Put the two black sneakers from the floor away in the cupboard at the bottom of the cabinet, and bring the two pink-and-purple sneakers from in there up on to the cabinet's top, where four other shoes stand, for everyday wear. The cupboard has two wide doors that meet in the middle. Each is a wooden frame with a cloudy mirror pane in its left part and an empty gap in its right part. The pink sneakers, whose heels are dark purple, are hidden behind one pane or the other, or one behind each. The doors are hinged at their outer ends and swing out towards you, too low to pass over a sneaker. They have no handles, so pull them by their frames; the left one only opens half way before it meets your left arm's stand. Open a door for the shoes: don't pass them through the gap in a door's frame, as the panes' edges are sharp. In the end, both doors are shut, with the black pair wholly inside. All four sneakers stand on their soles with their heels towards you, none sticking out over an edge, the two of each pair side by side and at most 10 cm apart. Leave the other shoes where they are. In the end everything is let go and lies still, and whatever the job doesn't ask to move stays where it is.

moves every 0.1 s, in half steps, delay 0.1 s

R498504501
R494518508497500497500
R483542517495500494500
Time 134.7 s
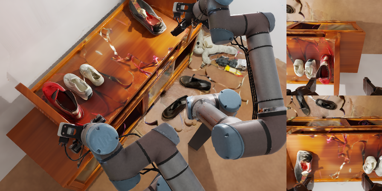C565 R535722439461588527440499420088 L445718314461587530440501420088

R469570526491502489500
R453602531488502486500
R436636533486504480500
R419668528487504475500
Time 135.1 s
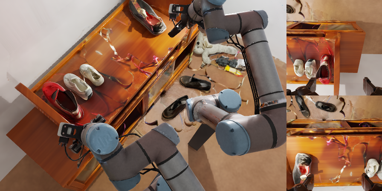C565 R532729442464590525440498420088 L445718314461587530440501420088

R404698516488504471500
R387726496491506468500
R410680489495504475500
R404696466500504472500
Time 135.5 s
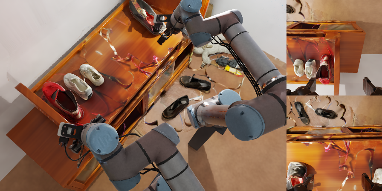C565 R521751444475595520438501421088 L445718314461587530440501420088

R401714442504504471500
R396744410510504468500
R418696420509504474500
R424708394515504474500
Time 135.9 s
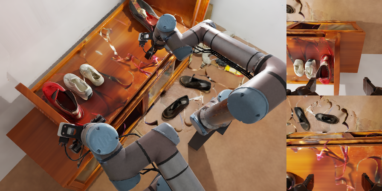C565 R509776439488597521438509422088 L445718314461587530440501420088

R439714368522504476500
R457670390519502482500
R469682367526500481500
R489686350531500484500
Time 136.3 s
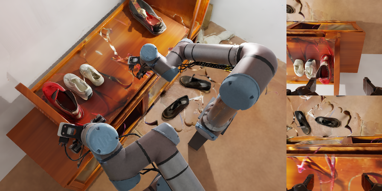C565 R501801425498596528438521424088 L445718314461587530440501420088

R509694328539498488500
R514650361532498491500
R535642355536496496500
R552626357538494502500
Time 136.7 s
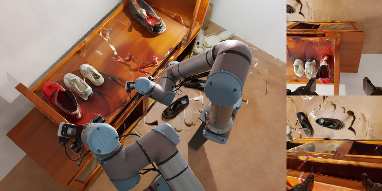C565 R501822407503591541440534428088 L445718314461587530440501420088

R571620354542492507500
R586608360543490511500
R595590373544490515500
R596568391541488518500
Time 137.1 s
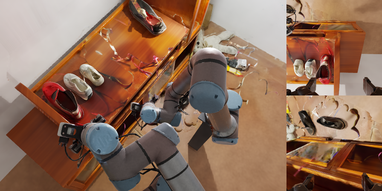C565 R508837390501583555441545433088 L445718314461587530440501420088

R590548411535488520500
R580532430530488520500
R567520449523490518500
R549512464516492513500
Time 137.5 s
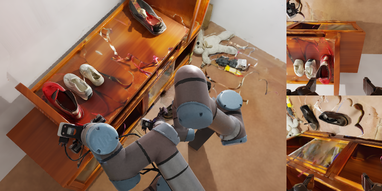C565 R519844378492573568441551437088 L445718314461587530440501420088

R532506479509496508500
R517504489507498505500
R509502495
R504500499
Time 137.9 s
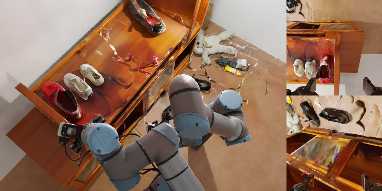C565 R523845375487569571440552439088 L445718314461587530440501420088

R502500499
R494506500
R475520498497500503500
R446546498492502506500
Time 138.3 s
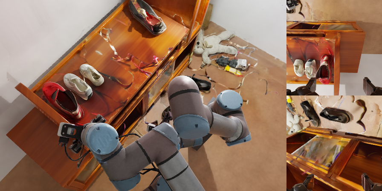C565 R524845375487568572440552439088 L445718314461587530440501420088

R412576501489504512500
R380610504484506516500
R354646510483508520500
R339678520481508524500
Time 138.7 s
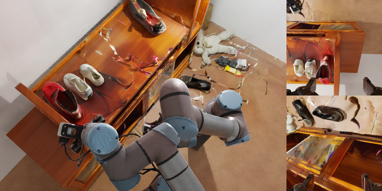C565 R514854375485571569437547438088 L445718314461587530440501420088

R334708530479508528500
R371668527482506523500
R379684536482506525500
R391700544485504528500
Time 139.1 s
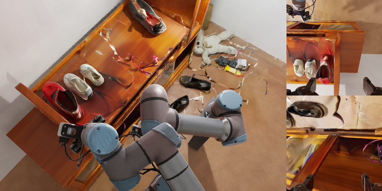C565 R496875377480574564431535437088 L445718314461587530440501420088

R399726554483504533500
R426684546488504526500
R443692550489504527500
R463694552490502529500
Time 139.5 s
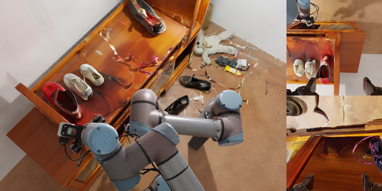C565 R484899382472575560426523437088 L445718314461587530440501420088

R478702555490502532500
R495702554491500533500
R513686549493500532500
R526660541495500528500
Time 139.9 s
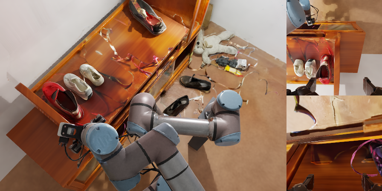C565 R481923388463574557423511437088 L445718314461587530440501420088

R530628532498500523500
R526590522499500517500
R517556514499500511500
R511532509
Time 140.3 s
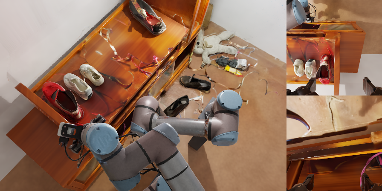C565 R484940392456570556423502437088 L445718314461587530440501420088

R502516506
R501508504
R498502504
R497500503
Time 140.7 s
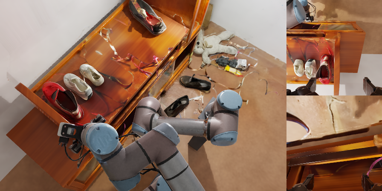C565 R485943393455569556422500437088 L445718314461587530440501420088

R497500503
hold
hold
hold
hold
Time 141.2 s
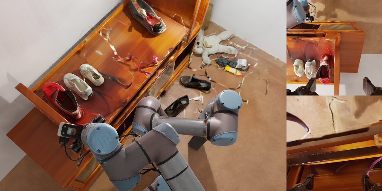C565 R485943393454569556423500437088 L445718314461587530440501420088

hold
R491506505502500499460
R483512511502500499460
R476518518500500500460
R471522522
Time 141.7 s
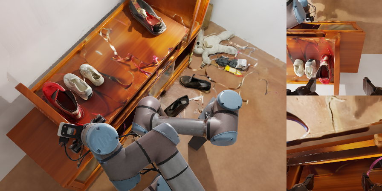C565 R484943394454569556423500437081 L445718314461587530440501420088

R470524523499500498460
R468526524499500498460
R471524522500500500460
R470524523500500500460
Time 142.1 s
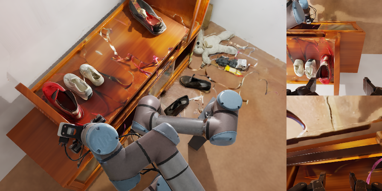C565 R480946397454570556423500437043 L445718314461587530440501420088

R470524523500500500463
R468526524500500500477
R468526524500500500490
R469526526500500500493
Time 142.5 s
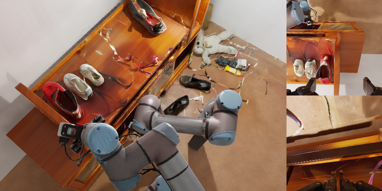C565 R476949399454569556423500437005 L445718314461587530440501420088

R469526526
R472524523
R483530514
R494534505
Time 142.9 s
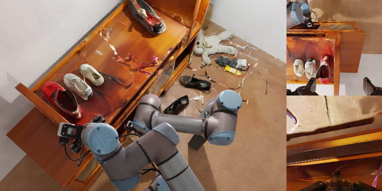C565 R473952402454569556423500437000 L445718314461587530440501420088

R504540499500502500500
R507534496
R517524489500504500500
R525514479500506500500
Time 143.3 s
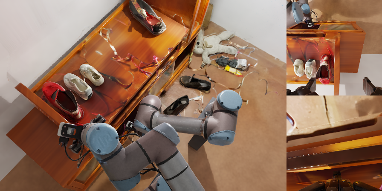C565 R472956403455569556422500437000 L445718314461587530440501420088

R531508474500508500500
R537504472500508500500
R541504468499508498500
R541502468499508498500
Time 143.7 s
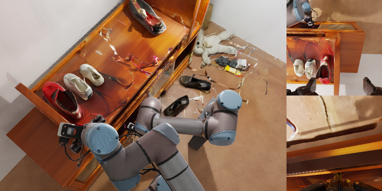C565 R475957400456569557421500439000 L445718314461587530440501420088

R535502473499508498500
R535500473500508500500
R535500473500508500500
R537500472500508500500
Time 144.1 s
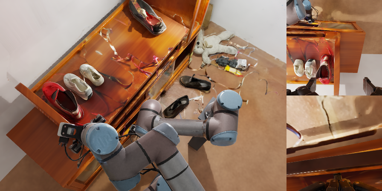C565 R480957397458570558419500442000 L445718314461587530440501420088

R538500471500508500500
R540500469500508500500
R541500468500508500500
R533500475502508499500
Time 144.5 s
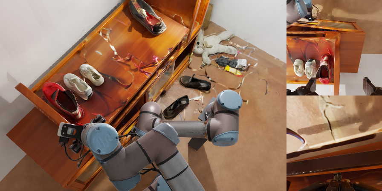C565 R484957394460570560417500445000 L445718314461587530440501420088

R535502473502508499500
R535502473502508499500
R537500472500508500500
R540500469500508500500
